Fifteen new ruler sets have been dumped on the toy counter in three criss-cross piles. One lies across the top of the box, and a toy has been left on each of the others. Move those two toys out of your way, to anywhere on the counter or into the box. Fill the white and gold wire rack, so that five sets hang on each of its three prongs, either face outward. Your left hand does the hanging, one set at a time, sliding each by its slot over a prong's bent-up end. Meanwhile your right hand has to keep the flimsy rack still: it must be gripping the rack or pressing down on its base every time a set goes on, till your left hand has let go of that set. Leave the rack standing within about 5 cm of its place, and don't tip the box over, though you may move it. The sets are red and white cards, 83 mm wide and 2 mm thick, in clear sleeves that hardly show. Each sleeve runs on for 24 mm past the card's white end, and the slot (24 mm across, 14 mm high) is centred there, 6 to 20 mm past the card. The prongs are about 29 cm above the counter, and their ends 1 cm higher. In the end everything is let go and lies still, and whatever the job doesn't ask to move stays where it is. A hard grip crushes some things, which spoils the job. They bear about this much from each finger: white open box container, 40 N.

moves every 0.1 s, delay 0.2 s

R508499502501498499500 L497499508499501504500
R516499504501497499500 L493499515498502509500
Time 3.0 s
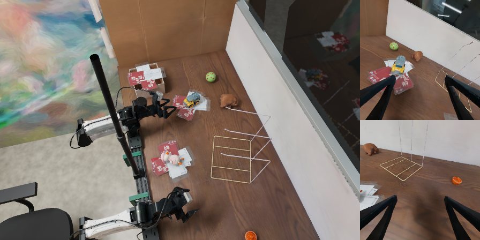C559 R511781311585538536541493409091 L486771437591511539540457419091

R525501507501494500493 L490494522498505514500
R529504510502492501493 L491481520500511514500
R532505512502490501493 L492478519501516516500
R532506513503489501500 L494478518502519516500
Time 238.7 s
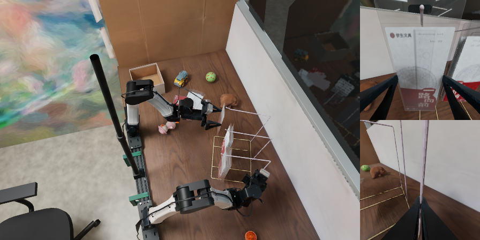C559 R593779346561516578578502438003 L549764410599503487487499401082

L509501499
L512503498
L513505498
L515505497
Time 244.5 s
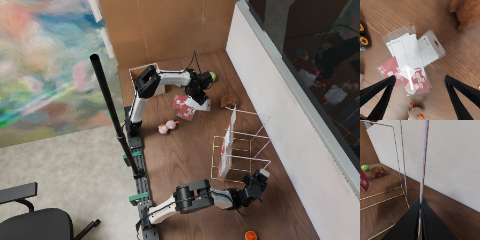C559 R593779346561516578578502438003 L519795463510598517576504436091

L494517518485485504500
L494515514487487503500
L497514508491491501500
L498512504495494500500
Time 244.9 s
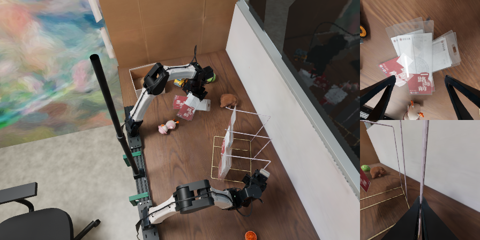C559 R593779346561516578578502438003 L517801469499600504585503447091

L497511501496496499500
L496510502497497499500
L495512502497497500500
L492515501497497501500
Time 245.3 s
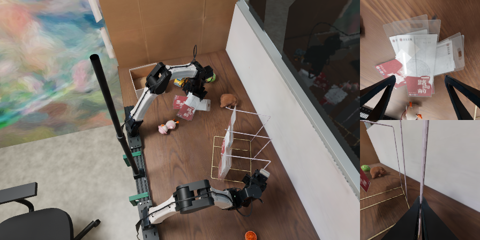C559 R593779346561516578578502438003 L517803470500600501586501450091

L491517500497497501500
L490515499496497502500
L489512498496497502500
L490510499496497502500
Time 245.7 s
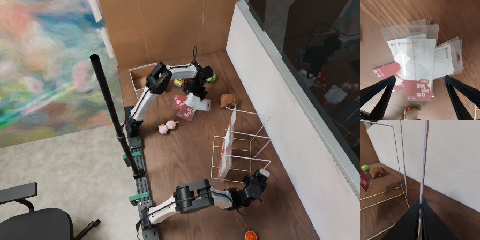C559 R593779346561516578578502438003 L518805471501600502586500450091

L490509499496497502500
L490509499496497502500
L490509499497497502500
L491508498497498502500
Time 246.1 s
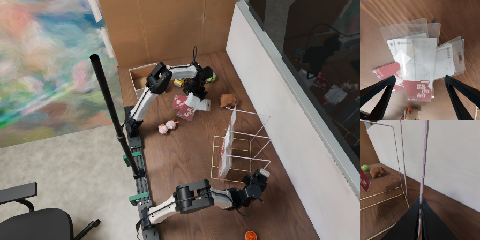C559 R593779346561516578578502438003 L518805471500600501587500450091

L496505498
L499502499
hold
hold
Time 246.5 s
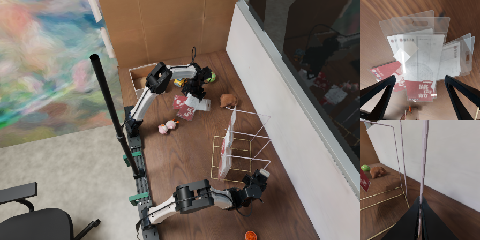C559 R593779346561516578578502438003 L516807471499600499588500452091

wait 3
L500506500
L500511500
L500513500
L499511500
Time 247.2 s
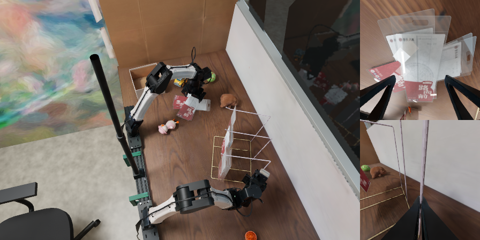C559 R593779346561516578578502438003 L515808471499600499588500452091

L500509500
L500508500
L500507500
L500507500
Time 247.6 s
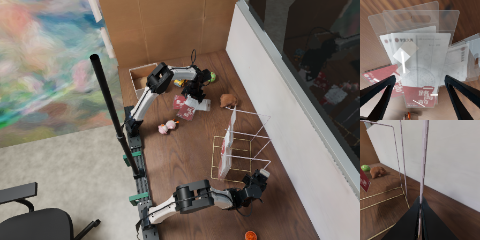C559 R593779346561516578578502438003 L515812471499600499588500452091

L500508500
L500506500
L500504500
L500503500
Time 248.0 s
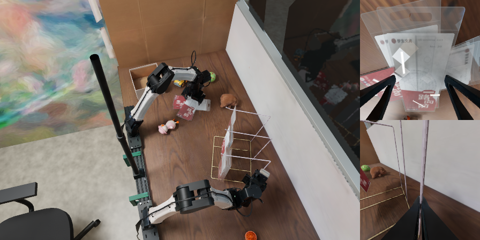C559 R593779346561516578578502438003 L515814471499600498588500452091

L500503500
L500503500
L499503500
L500503500
L500503500
L500503499
L500503499
L500503499
L500502499
L500502499
L500502499
L500502499
L500502499
L500502499
L500502499
L499502499500500500483
L499502499500500500483
L498502499499501501491
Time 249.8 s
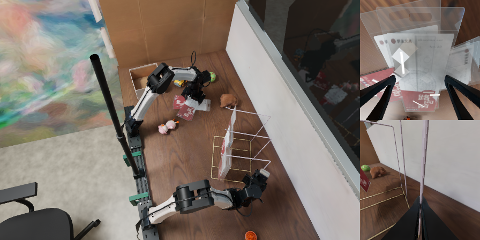C559 R593779346561516578578502438003 L516814471500600499588500452083

L498501498499501501491
L498493499499501501492
L498485499
L500472500500501500490
L502460501502502499490
L511451502508508493490
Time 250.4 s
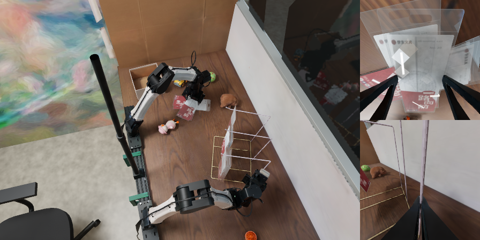C559 R593779346561516578578502438003 L515814470498600497588501452082

L519443502514514487490
L520436498519519484490
L519432491521521482490
L516436485521521482490
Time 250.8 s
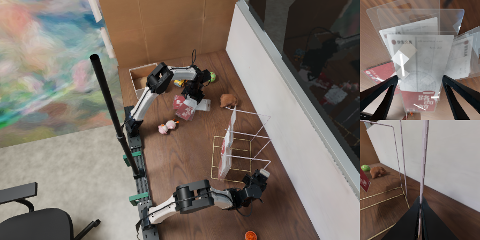C559 R593779346561516578578502438003 L515808469500600501584500446082

L511443482520520483490
L509447479519519484490
L509448477519519483490
L510448476519519481490
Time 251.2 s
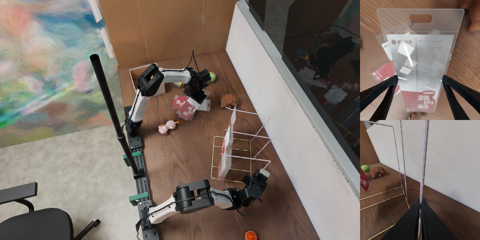C559 R593779346561516578578502438003 L520798462519597516571498430082

L509448474518518480490
L508450473517517480490
L508452472516517480490
L508453471515516479490
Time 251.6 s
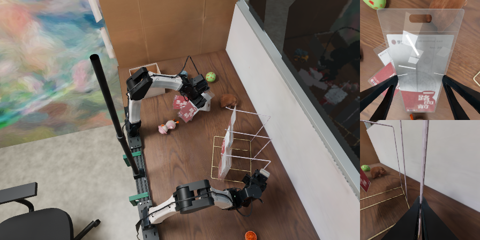C559 R593779346561516578578502438003 L523792454538589524558497419082

L508454469515516478490
L507454468514516477490
L506455468513516477490
L506456468511516477490
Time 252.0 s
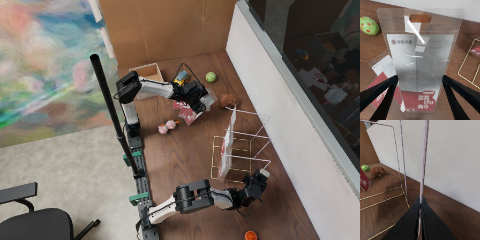C559 R593779346561516578578502438003 L527785444560576525543497410082

L507457466510516477490
L508458464508516477490
L508459463507517476490
L508459463506517476490
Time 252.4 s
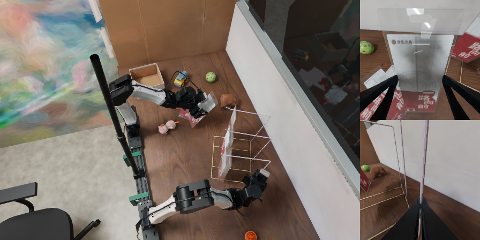C559 R593779346561516578578502438003 L530779435579557522528498404082

L508460463506517476490
L509460463505518475490
L509464465504517477490
L506476473503513485490
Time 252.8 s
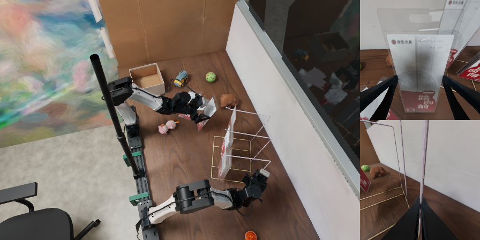C559 R593779346561516578578502438003 L534772425593534511512497401082

L505482475502512488490
L507477477502511486490
L507476478501511486490
L505480481501510489490
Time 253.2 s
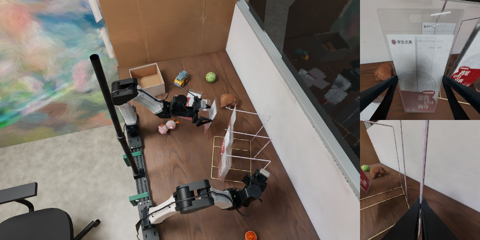C559 R593779346561516578578502438003 L537768418598517499500497400082

L505481485501508491490
L506480487501506493490
L507480488501505493490
L509475489501504492490
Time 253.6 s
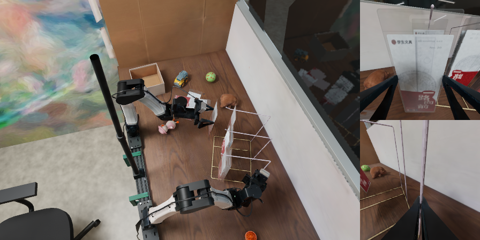C559 R593779346561516578578502438003 L539767414599510492493497400082

L511472490501504491490
L511468491501504490490
L509465492501503490490
L507465493501503491490
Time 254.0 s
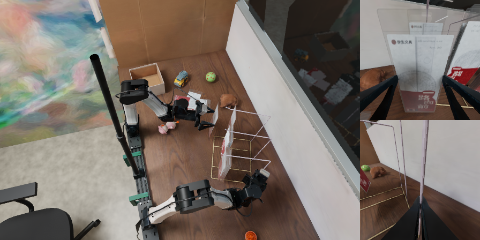C559 R593779346561516578578502438003 L541770412599511490490497401082

L506466493501503491490
L506466494501502491490
L506466495501502491490
L504471495501502492490
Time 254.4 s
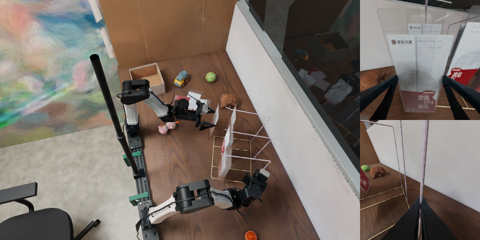C559 R593779346561516578578502438003 L542769412599509489489497401082

L501478497501501494490
L499484498501501496490
L499489499501500497490
L500495500
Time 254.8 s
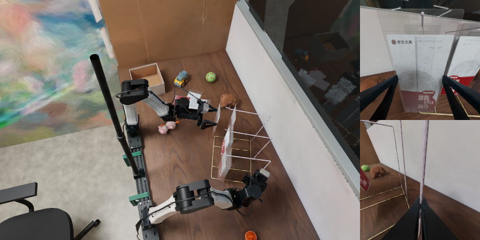C559 R593779346561516578578502438003 L543763411599504488488498401082

hold
hold
hold
L503500500
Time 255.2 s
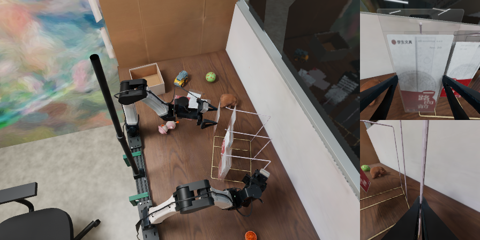C559 R593779346561516578578502438003 L543762410599502487487499401082

L506500500
L508501500
L509505500
L510509500499500503490
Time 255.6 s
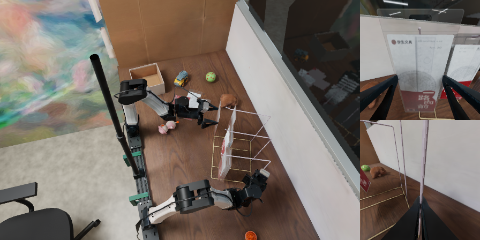C559 R593779346561516578578502438003 L544760410599500487487499401082

L511513500499500504490
L508515501499499505490
L505516501499499505490
L503515501499499504490
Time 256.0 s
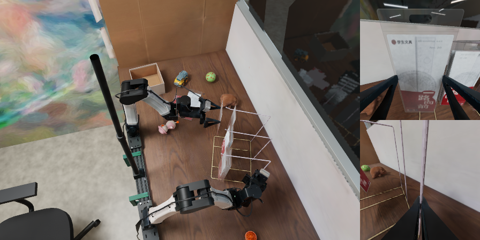C559 R593779346561516578578502438003 L546757410599499487487500401082

L503515501499499504490
L503515502499499504490
L503515502499499504490
L502512502499499503490
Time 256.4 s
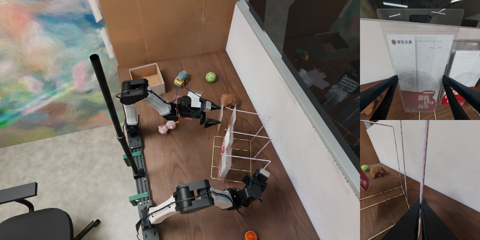C559 R593779346561516578578502438003 L547758409599500486486499401082

L501506502
L500503502
L500502501
hold
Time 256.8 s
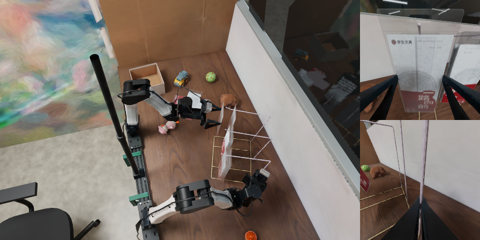C559 R593779346561516578578502438003 L547761410599502487487499401082

hold
hold
hold
hold
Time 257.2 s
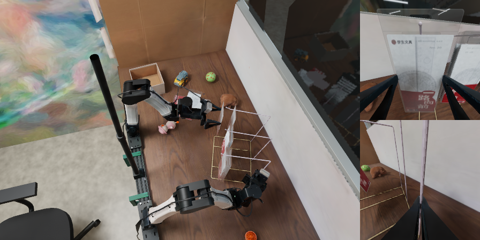C559 R593779346561516578578502438003 L547761410599502487487498401082

L502500500
L504500500
L505499500
L506497499
L507497499
L507498499
L508501498
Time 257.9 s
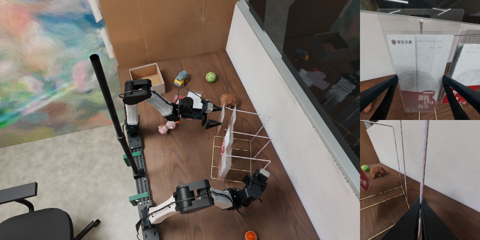C559 R593779346561516578578502438003 L548762410599502487487498401082

L509502497
L511503497
L512503497
L513503497
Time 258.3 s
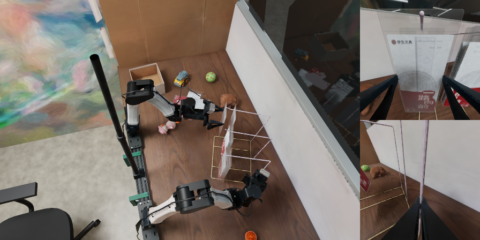C559 R593779346561516578578502438003 L551763409599503487487498401082

L513503497
L509501498
L509500498
L509500498
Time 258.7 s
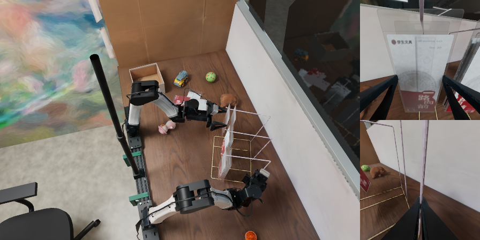C559 R593779346561516578578502438003 L555765409599503487487498401082

L510499497
L509499497
L509499497
L509500498
